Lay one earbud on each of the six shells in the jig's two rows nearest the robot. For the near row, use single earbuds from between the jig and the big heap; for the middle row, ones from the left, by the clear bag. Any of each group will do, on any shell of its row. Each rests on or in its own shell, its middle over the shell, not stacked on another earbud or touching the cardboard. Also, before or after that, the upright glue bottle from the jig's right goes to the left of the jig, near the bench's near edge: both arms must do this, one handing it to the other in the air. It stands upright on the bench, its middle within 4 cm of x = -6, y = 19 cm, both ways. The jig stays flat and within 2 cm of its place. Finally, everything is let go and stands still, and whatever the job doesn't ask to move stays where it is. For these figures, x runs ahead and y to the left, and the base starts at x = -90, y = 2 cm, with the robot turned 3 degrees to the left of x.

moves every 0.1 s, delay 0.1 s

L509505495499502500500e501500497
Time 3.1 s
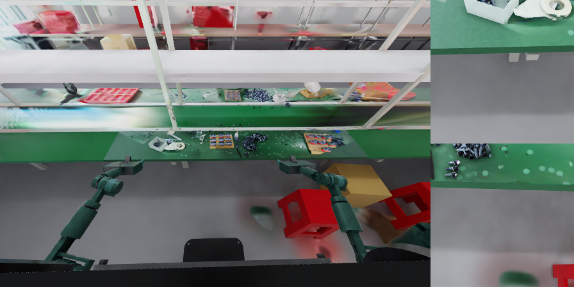C550 R610695373496568573600500506080e620645247 L381693369498566575600501502080e383644241 E500550

L531513483497506502500e503500489
L558527462494511504500e507500478
L579535443493515504500e510499468
L591536428492517502500e512497463
L593528422493517501500e513495463
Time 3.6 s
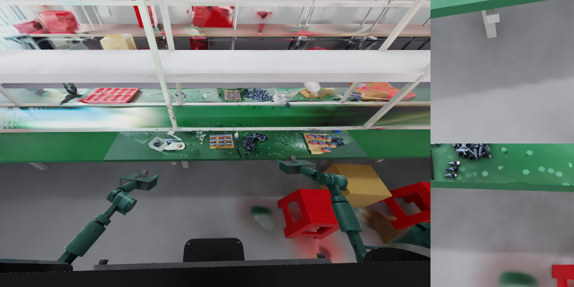C550 R610695373496568573600499506080e620645247 L410708349509574567599503484080e387644231 E500550

L584518425494515500500e512494467
L567510438496512499500e510494474
L541503463498508499500e506496485
L514498489500503500500e502498495
L501497502
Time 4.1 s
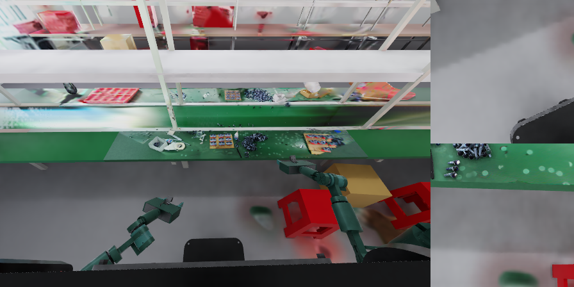C550 R610695373496568573600500506080e620645247 L446716317523580555593498464080e393641217 E500550

L499497504
L500497504
L500497505
L499496505
L499497503
hold
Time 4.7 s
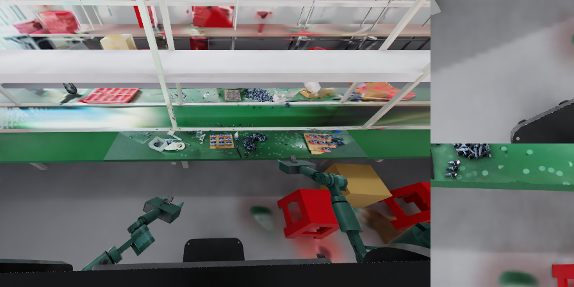C550 R610695373496568573600500506080e620645247 L446716317523580556593498464080e393641217 E500550

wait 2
R496501499e500500500
R483504497498498501500e499500501
R466508493496495503500e497500503
R451510488494494504500e495500504
R439512483493493503500e494500505
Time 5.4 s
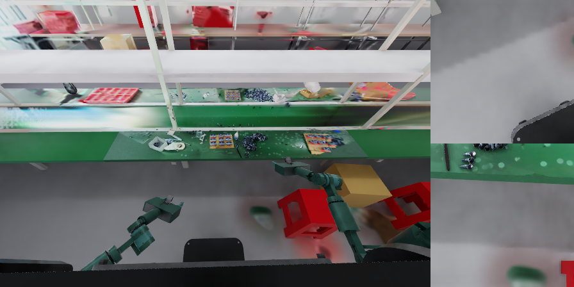C550 R600698370490571570599503511080e619645248 L446715318523580556593498464080e393641217 E500550

R430512477492491503500e494499506
R426512470492489503500e494499507
R425510464492489502500e493499507
R425508457491489500500e493499509
R430505453492489499500e493498510
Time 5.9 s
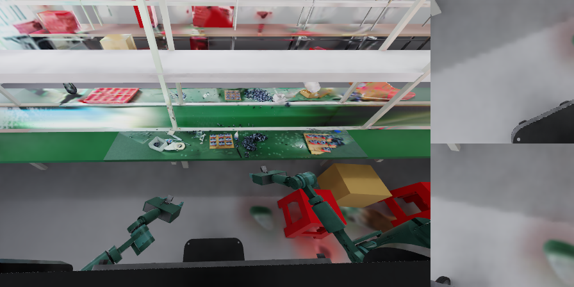C550 R561705353476580554596510527080e616645251 L446715318523580556593498464080e393641217 E500550

R437503451494489498500e494498510
R446500451496490496500e495498510
R455498452497491495500e495498510
R463497454499492496500e496498510
R471495458501493496500e497498509
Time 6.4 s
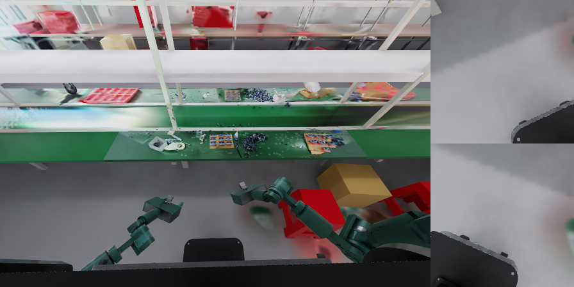C550 R532706325473587542590508542080e612644257 L446715318523580556593498464080e393641217 E500550

R478495463501494496500e497498509
R484495469502495496500e497498509
R488495473503495497500e498498508
R492495478503496498500e499498506
R495496485502498498500e499499505
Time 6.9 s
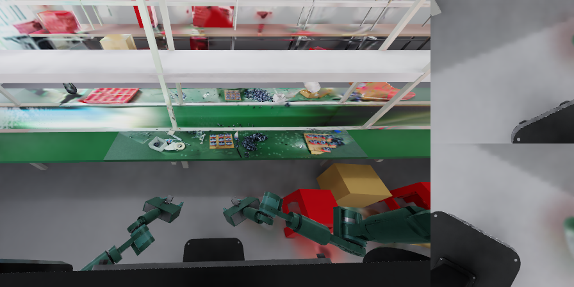C550 R523704307474587542586501551080e611643261 L446715318523580556593498464080e393641217 E500550

R497497493e498499503
R498499498e500500501
hold
hold
hold
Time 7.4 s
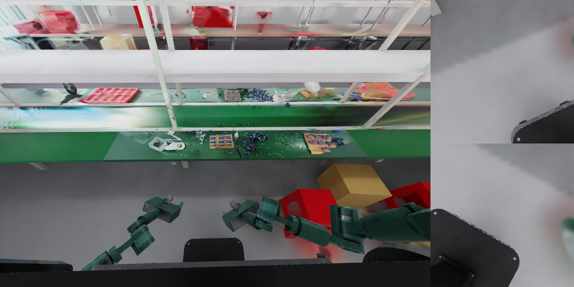C550 R522703304475587543586499552080e610642263 L446715318523580556593498464080e393641217 E500550

hold
B505500500
B510499500
B515499500
B518499500
B518498500
B518498500
B518498500
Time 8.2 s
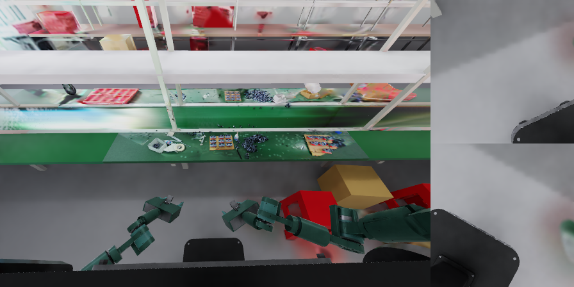C550 R517703307475587543586499552080e605642265 L441715321523580556593498464080e388641220 E500550

B518498500
B519498500
B519497500
B519497500
B518497500
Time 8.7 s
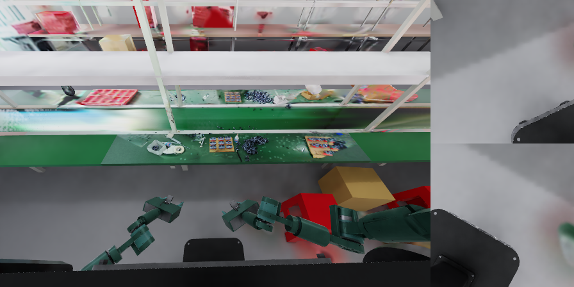C550 R520699307475587543586499552080e608638264 L443711320523580556593498464080e390637219 E500550

B518498500
B518498500
B518498500
B519498500
B519497500
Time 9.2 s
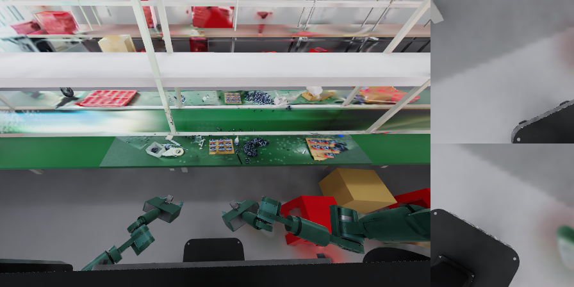C550 R520700305475587543586499551080e608640262 L444713319523580556593498464080e391639218 E500550

B518497500
B518497500
B518498500
B518498500
B519498500
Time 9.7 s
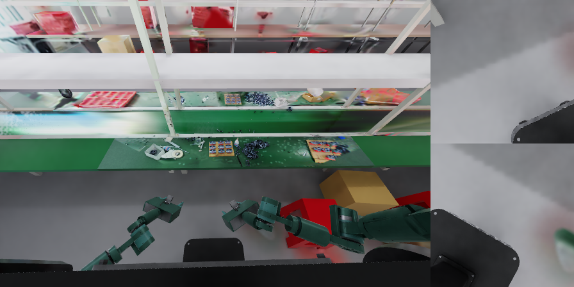C550 R520701308475587543585499553080e608641266 L444714320522580556594498465080e391640219 E500550

B519498500
B519498500
B518498500
B518497500
B518497500
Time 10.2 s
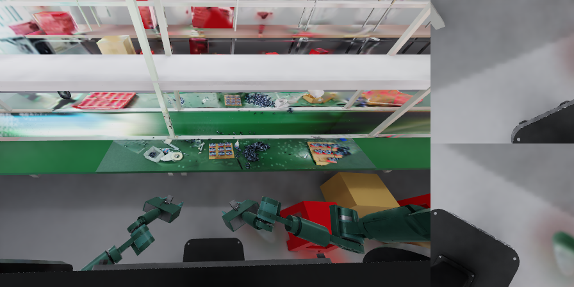C550 R521702310475587543585499552080e609642268 L444715323523580556593498464080e391640222 E500550

B518497500
B518498500
B518498500
B518498500
B519498500
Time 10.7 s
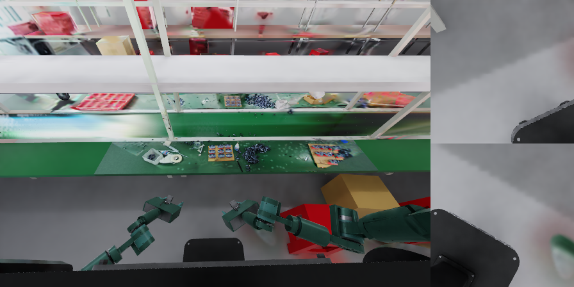C550 R517703308476587543586499551080e605642264 L441715322524580556593498463080e387641222 E500550

B519497500
B519497500
B519497500
B518498500
B518498500
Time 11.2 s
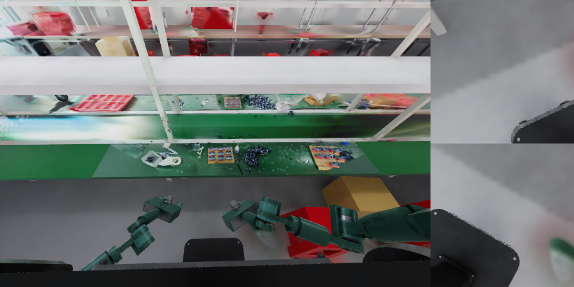C550 R522696312475587543586499551080e610636269 L446709327523580556593498463080e392635226 E500550

B518498500
B518498500
B518498500
B519498500
B519497500
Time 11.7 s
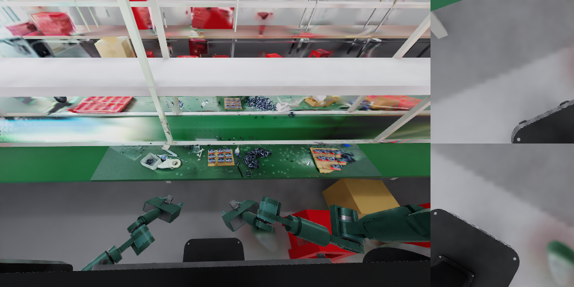C550 R522701309475587543586499551080e610641267 L446714323523580556593498464080e392639222 E500550

B519497500
B518497500
B518498500
B518498500
B518498500
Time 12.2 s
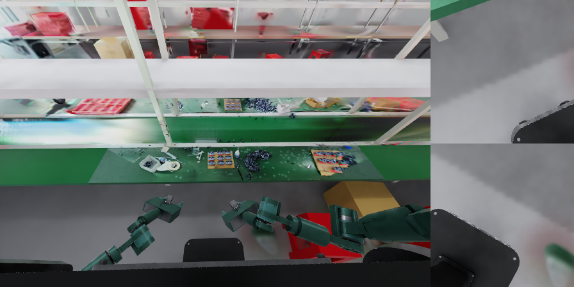C550 R520701310475587543586499551080e607640267 L444713324523580556593498463080e389639224 E500550

B519498500
B519497500
B519497500
B518497500
B518498500
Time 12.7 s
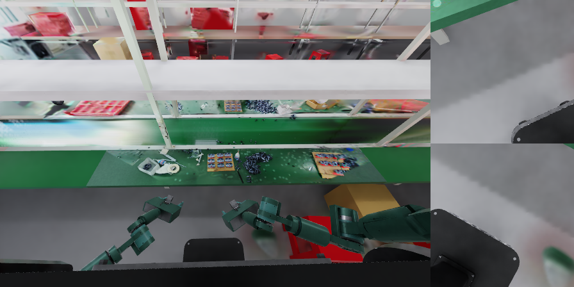C550 R522700310474587543585499553080e611639269 L446712322522580556594498465080e394638221 E500550

B518498500
B518498500
B518498500
B518498500
B518498500
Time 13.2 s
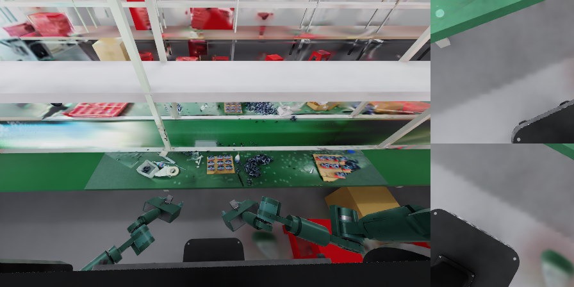C551 R523700306475587543585499552080e611639264 L447712319523580556593498465080e394638218 E500550

B518498500
B519497500
B519497500
B519497500
B519498500
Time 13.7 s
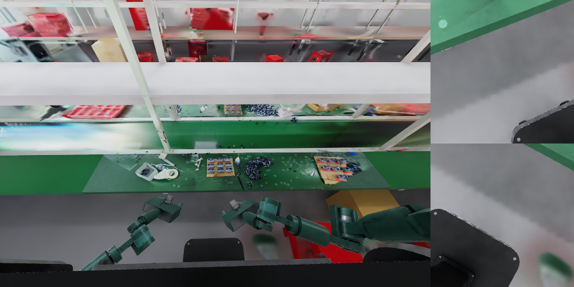C550 R514701310475587543586499551080e602641267 L438714324523580556593498464080e384639223 E500550

B518498500
B518498500
B518498500
B518497500
B518497500
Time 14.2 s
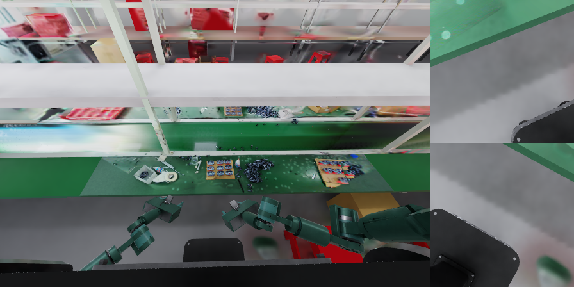C550 R522701311475587543586499551080e610641268 L446714325523580556593498464080e392640224 E500550

B518497500
B518498500
B519498500
B519498500
B519498500
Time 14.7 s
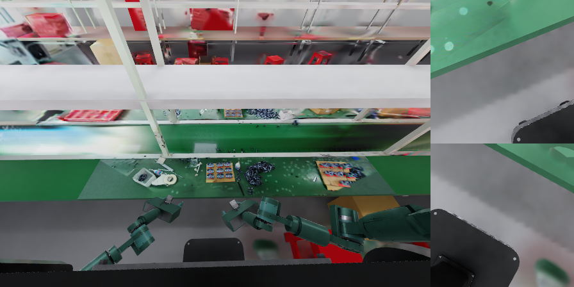C550 R519698308475587543586499552080e607638266 L443711322523580556593498464080e390637221 E500550

B519498500
B518498500
B518497500
B518497500
B518497500
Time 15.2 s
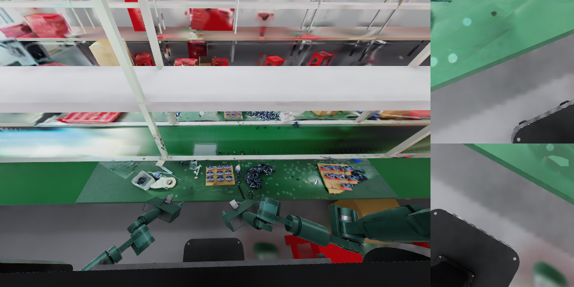C550 R521702309475587543585499552080e609642267 L445715322523580556593498464080e392640221 E500550

B518498500
B518498500
B518498500
B519498500
B519497500
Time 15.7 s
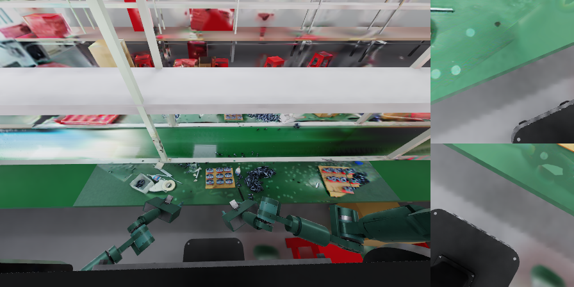C549 R519700306475587543586499551080e607640263 L443712320523580556593498464080e389638219 E500550

B519497500
B518497500
B518498500
B518498500
B518498500
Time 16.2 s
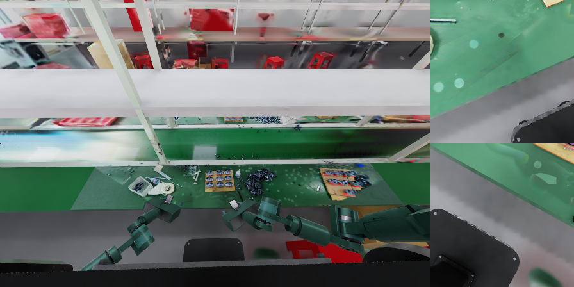C550 R522700307475587543585499552080e610640265 L446712320523580556593498465080e393638219 E500550

B519498500
B518498500
B518498500
B518497500
B518497500
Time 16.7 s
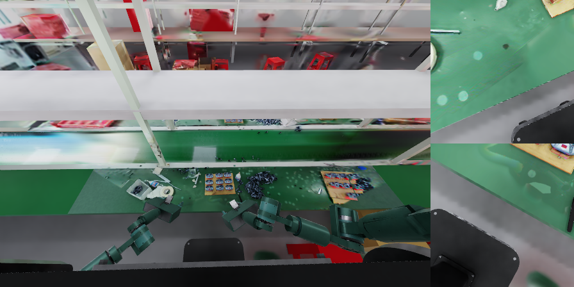C552 R520700304475587543585499553080e608639263 L444712317522580556594498465080e391638216 E500550

B519497500
B519498500
B519498500
B519498500
B518498500
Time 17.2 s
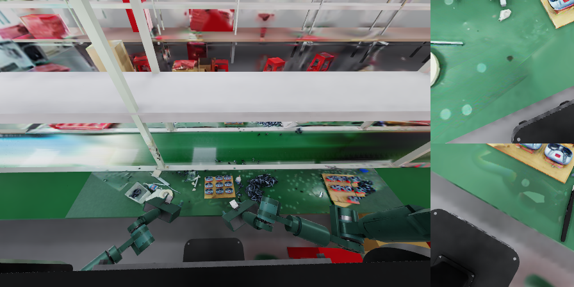C550 R519703309475587543586499551080e607643266 L443716322523580556593498464080e389642222 E500550

B518498500
B518498500
B518497500
B518497500
B518497500
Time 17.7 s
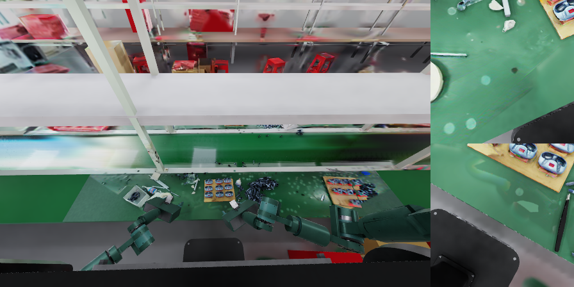C550 R521700306475587543585499552080e609640265 L445713319523580556594498465080e392638218 E500550

B518498500
B519498500
B519498500
B519498500
B518497500
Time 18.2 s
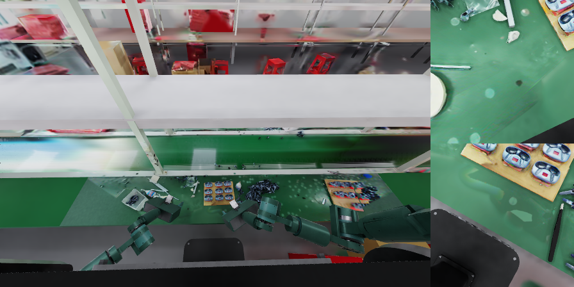C550 R519698310476587543586499551080e607638267 L443711325524580556593498463080e389637225 E500550

B518497500
B518497500
B518498500
B519498500
B518498500
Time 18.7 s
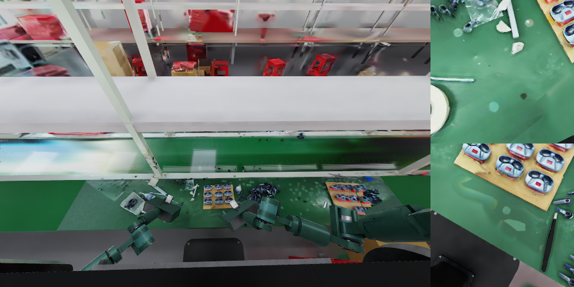C549 R523698311475587543586499552080e611637269 L447710325523580556593498464080e394636224 E500550

B519498500
B518498500
B518498500
B518497500
B518497500
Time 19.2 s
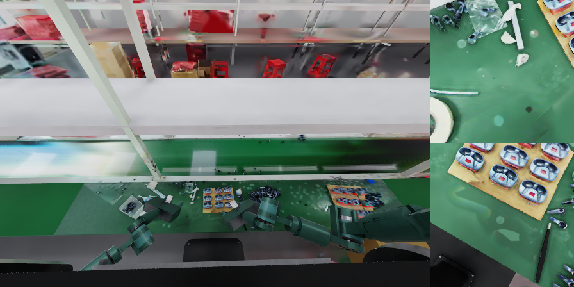C550 R520698307475587543585499552080e608638265 L444711320523580556593498464080e391636219 E500550

B519497500
B519498500
B519498500
B519498500
B518498500
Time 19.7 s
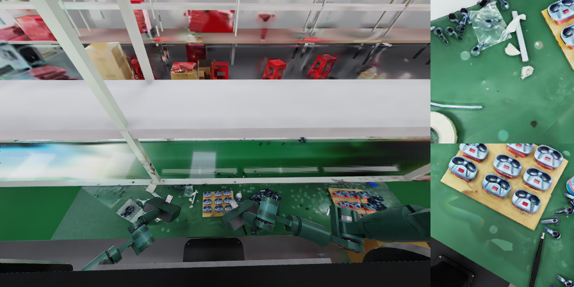C550 R522697310475587543586499551080e610637267 L446710324523580556593498464080e392636223 E500550

B518497500
B518497500
B518497500
B518498500
B518498500
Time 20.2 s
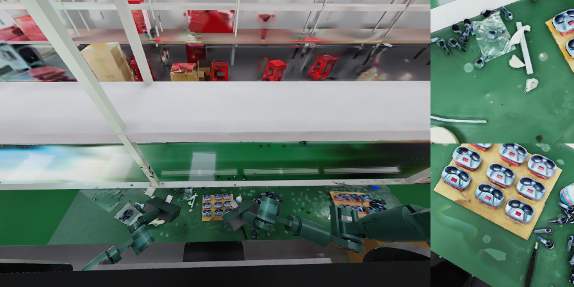C550 R525697307475587543586499551080e613637264 L449710321523580556593498464080e395636220 E500550

B518498500
B519498500
B519498500
B514498500
B509498500
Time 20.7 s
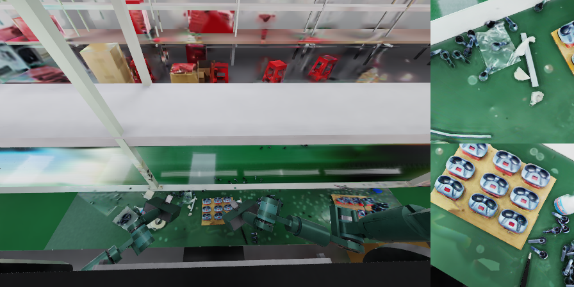C550 R525697305475587543586499552080e613637262 L449709318523580556593498464080e396635217 E500550

hold
hold
hold
hold
R500502499500498500500e503499502
R499510498499493499500e506498506
